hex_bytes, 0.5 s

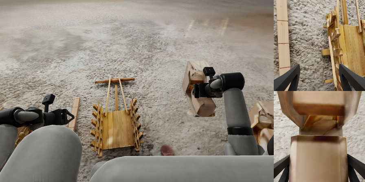R 338 515 481, -2 82 57, 100 0 2, 80. L -335 566 353, 28 80 53, 92 -38 8, 59. Base. Camera 770, 0 72 69, 100 0 0

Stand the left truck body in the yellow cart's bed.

8427A28078688147CA91880080080080080080053E800800800
